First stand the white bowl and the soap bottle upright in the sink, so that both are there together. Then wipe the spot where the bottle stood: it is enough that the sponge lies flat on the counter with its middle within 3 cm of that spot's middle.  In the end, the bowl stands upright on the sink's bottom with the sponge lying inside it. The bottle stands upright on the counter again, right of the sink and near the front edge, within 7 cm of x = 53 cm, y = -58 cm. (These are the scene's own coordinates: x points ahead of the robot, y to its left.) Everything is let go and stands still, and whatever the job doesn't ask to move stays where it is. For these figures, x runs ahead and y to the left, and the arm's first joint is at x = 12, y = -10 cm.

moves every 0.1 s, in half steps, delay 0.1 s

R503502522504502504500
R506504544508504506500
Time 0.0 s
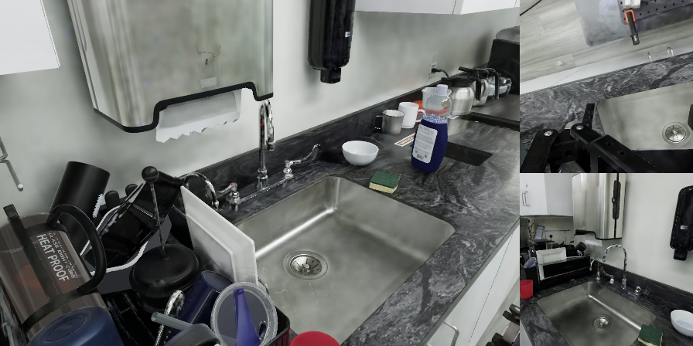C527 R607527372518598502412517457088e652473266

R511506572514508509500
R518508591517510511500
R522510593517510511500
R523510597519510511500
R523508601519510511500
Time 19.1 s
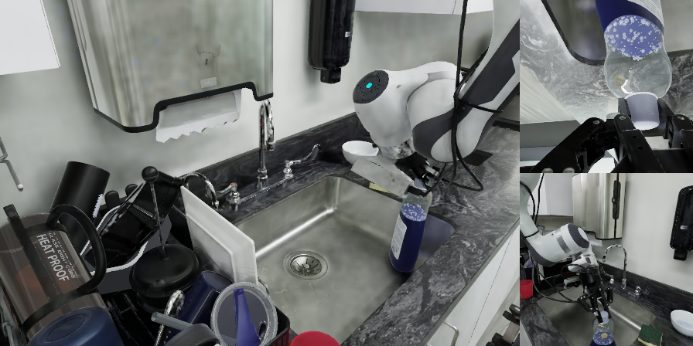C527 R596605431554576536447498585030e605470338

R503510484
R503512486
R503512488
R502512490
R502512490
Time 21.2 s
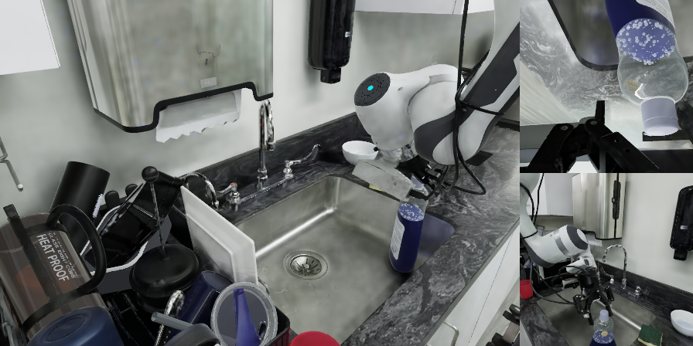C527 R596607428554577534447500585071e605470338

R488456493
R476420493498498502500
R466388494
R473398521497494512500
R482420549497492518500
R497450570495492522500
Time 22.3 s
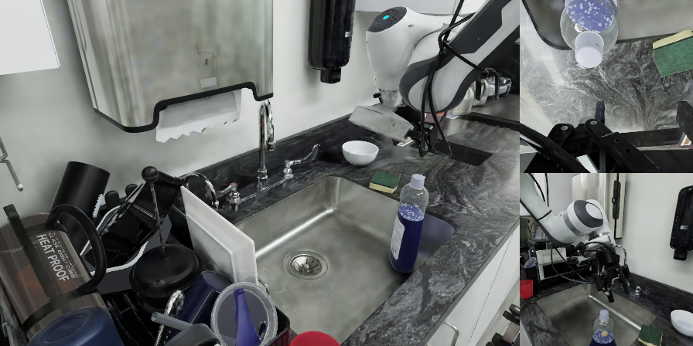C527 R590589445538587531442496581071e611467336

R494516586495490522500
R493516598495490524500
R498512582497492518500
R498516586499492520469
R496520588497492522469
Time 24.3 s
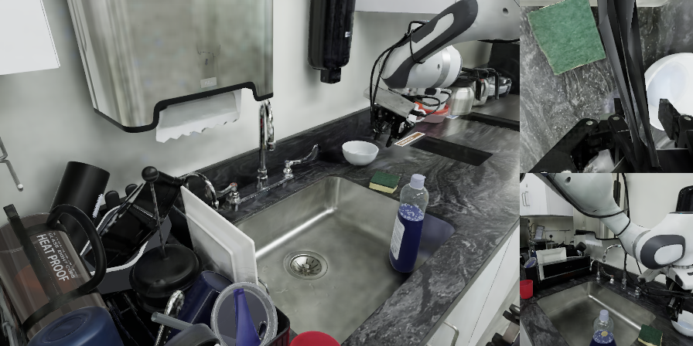C527 R590607496487597520435476572039e620499374

R504528536498498506500
R503524528
R503522520
R501520516498502502500
R503520514
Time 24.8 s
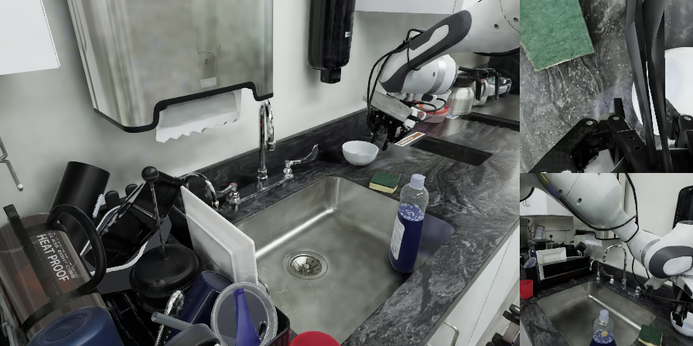C527 R590612501484597520434474571039e621507378

R505518512
R506514510
R506510508
R506506506
R506502504
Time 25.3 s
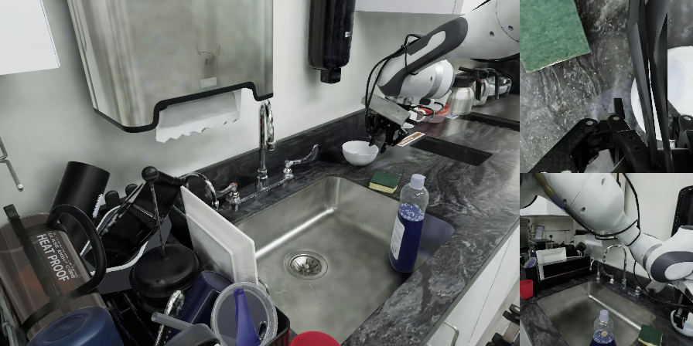C527 R589614502483597520435474571039e621510379

R506500502
R508500502
R506502502
R506502500
R506502500
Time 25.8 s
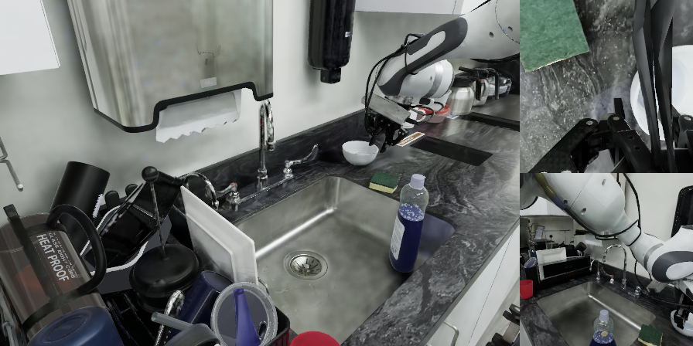C527 R589614503483597519435474571039e621511380

R504502500
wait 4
R498512502
R494526504
R492538506
R490544510
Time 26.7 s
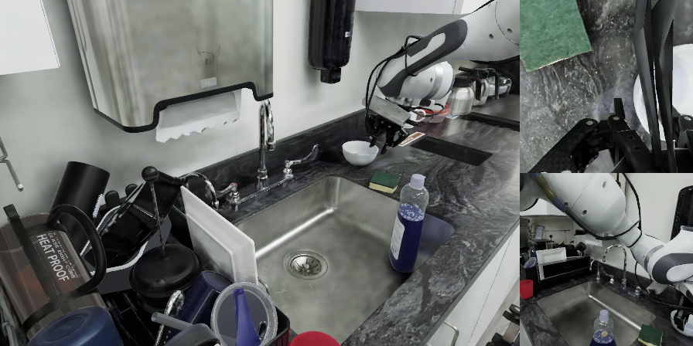C527 R590616503483597519435475572039e621512380

R489540513
R489534515
R489524515
R491518514
R493512512
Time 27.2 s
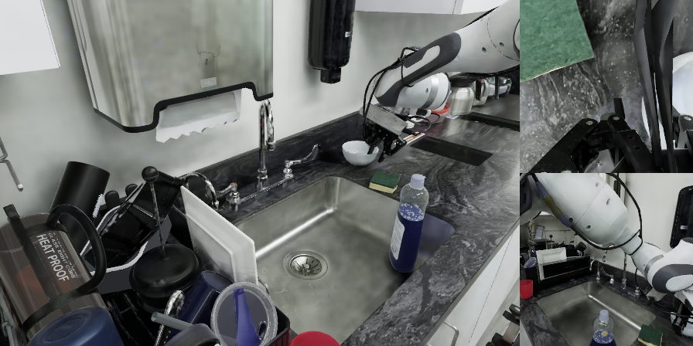C527 R589623503483597517435476572039e620517382

R495508512
R494504510
R496502510
R496502508504500500460
R496502506504500500460
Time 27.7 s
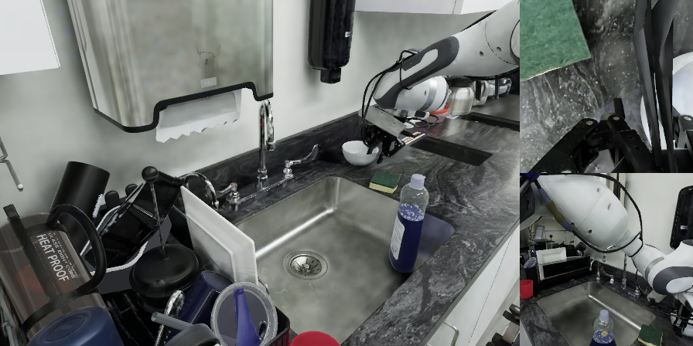C527 R589624504482597518435475572037e620519382

R496502506504500500465
R496502506504500500475
R498502504502500500485
R500502502500500500494
R502502502500500500494
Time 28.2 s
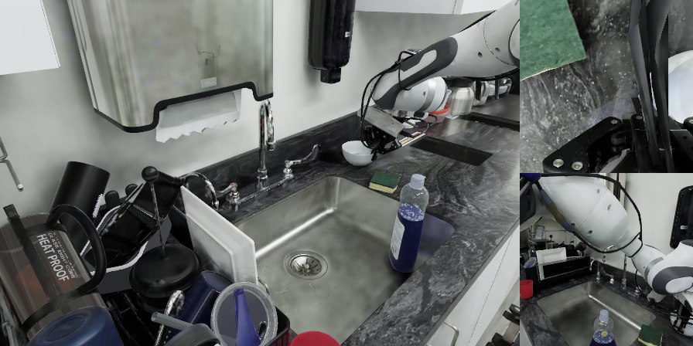C527 R588624504483597519435474572006e620519382

R502502502500500500494
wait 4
R500488498
R500474498
R500454498
R500436498
R500424494
R500418490
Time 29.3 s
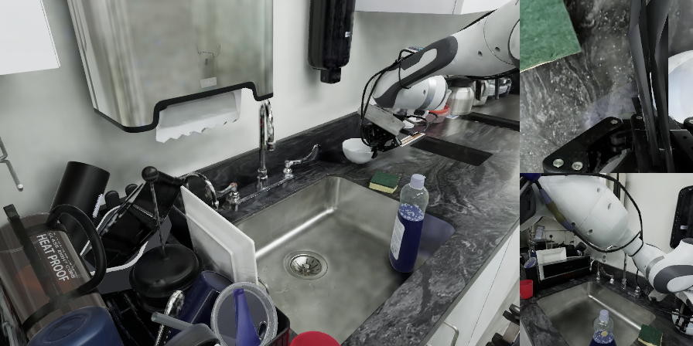C527 R588622506483596520435473571006e620519382

R499434484
R499450480
R499466478
R501476478
R501478478
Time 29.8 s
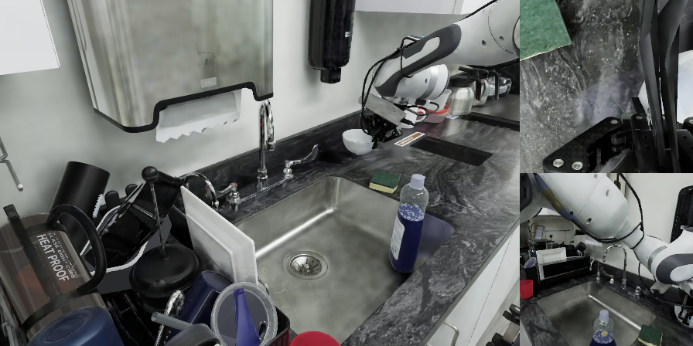C527 R588615507482596521435472571006e620516381

R501478478
R501478480
R501482482
R501488486
R502496492
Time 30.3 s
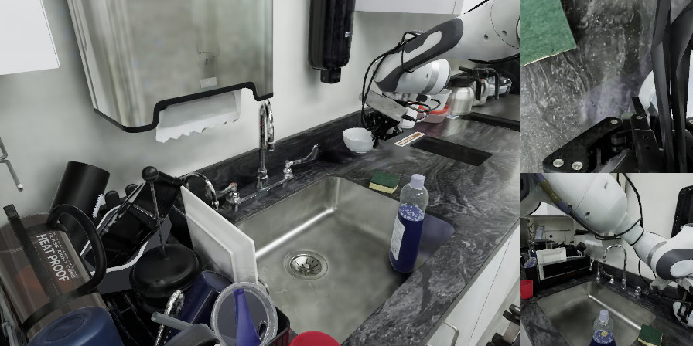C527 R588612505482597519435474571006e620514381

R502504496
R502506500
R500506504
R500502506
R498500508
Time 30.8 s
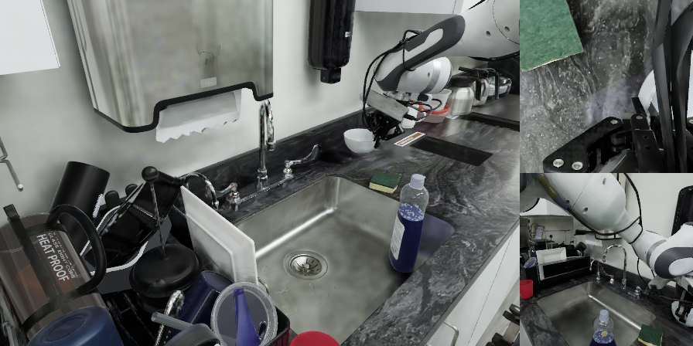C527 R588612504483597518435475572006e620512380

R498500508
R498500508
R498500508
R498500508
R498500508
R498500508
R498502506
R498502506
R498504504
R498504504
R489504482502504500494
R480504461502506500494
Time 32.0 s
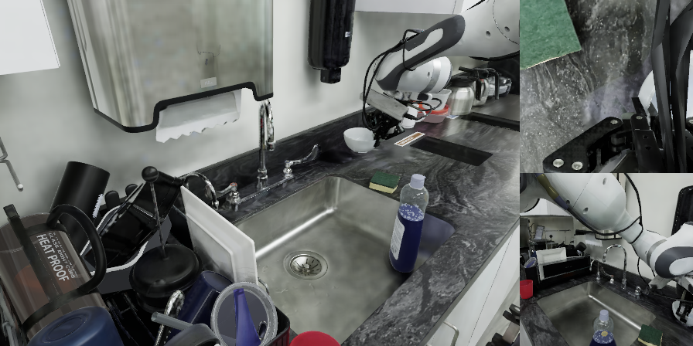C527 R588612504483597519435475572006e620512380

R469502431500510500494
R461498404498512498494
R461488388496512498494
R464482378496514496494
R472478371496514496494
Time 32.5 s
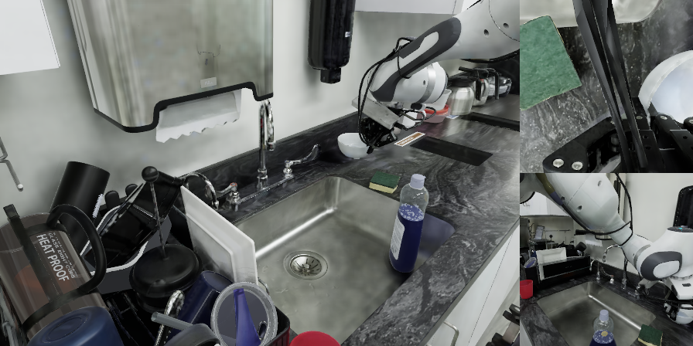C527 R581615497482596521441472575006e618506377

R478480369498516494494
R491480390498512494494
R493482390498512494494
R491482390498512496494
R487484385498514496494
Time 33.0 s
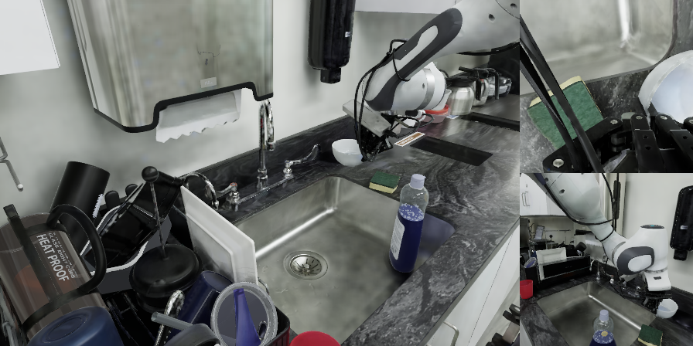C527 R573614482484596522447473580006e614494370

R489484400498512496494
R487482398500512496494
R485482397500514496494
R481482387500514498494
R488482404500510498494
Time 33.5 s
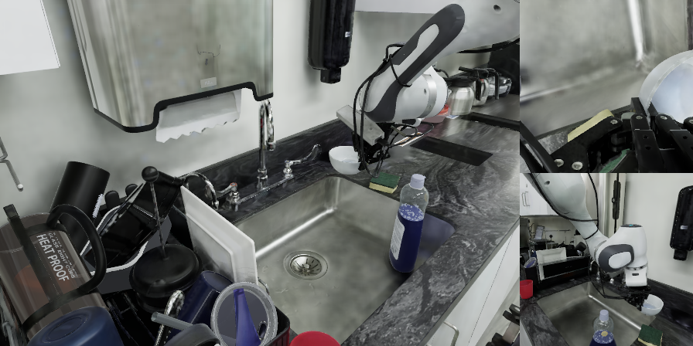C527 R568614468486596523453474584006e610487363

R487484400500510498494
R487486400500512496494
R485488391500514496494
R488488408500512496494
R488500410500512496494
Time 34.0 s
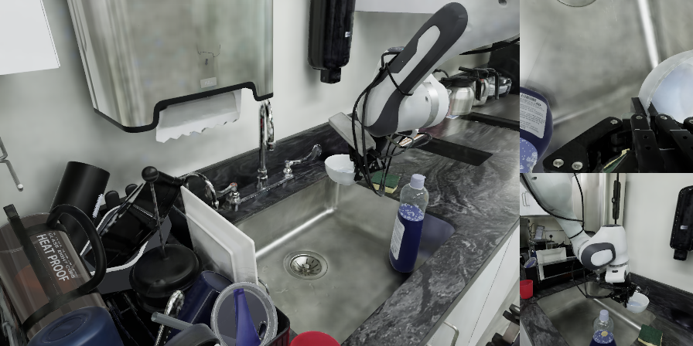C527 R562615453488597523460474588006e605482356

R490514412502512496494
R490528408502514496494
R494522424502508496494
R497536436502508496494
R500552452502508498494
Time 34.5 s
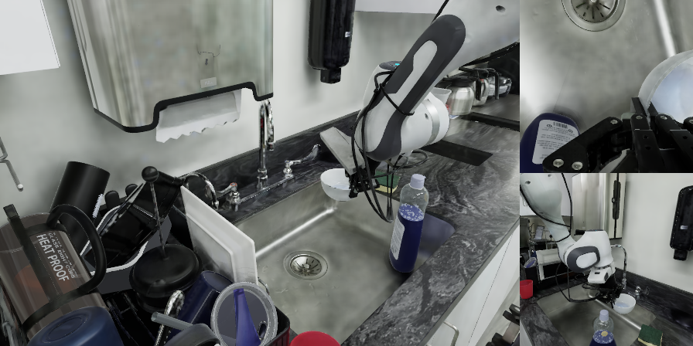C527 R557620440490597523467475591006e599480352

R502570460502508498494
R505562470502506496494
R505572478502504496494
R503576486502504496494
R502586492502506498494
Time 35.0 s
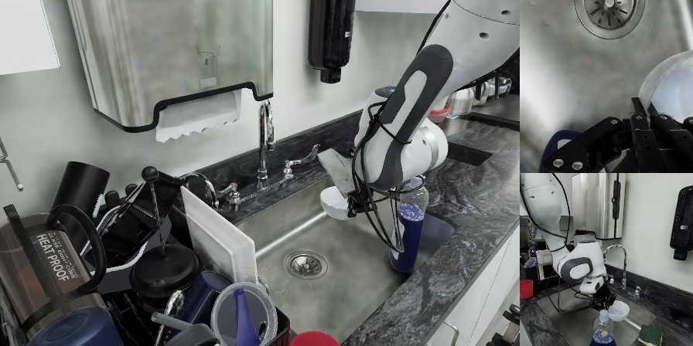C527 R556632434492597524472475593006e594485354

R500568498
R498574502
R496572504502504498494
R496572502
R494562500502504500494
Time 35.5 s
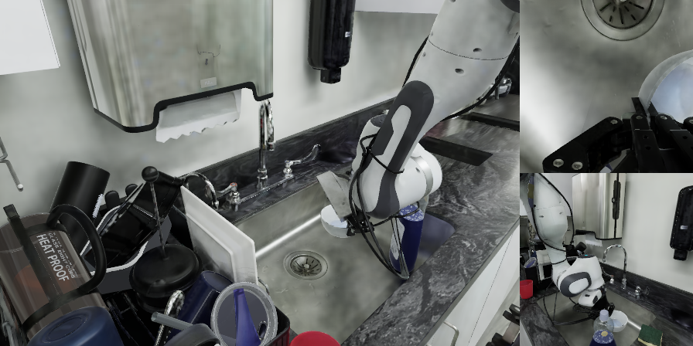C527 R556646434493597524474475593006e589495359

R494552500
R494542500
R494534500
R494528498
R494520496
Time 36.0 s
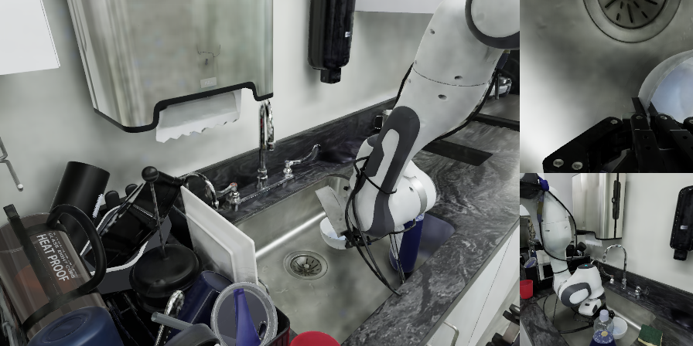C527 R556656434494597525476474594006e585503363

R494518496
R496516496
R496516496
R496518496
R496514494
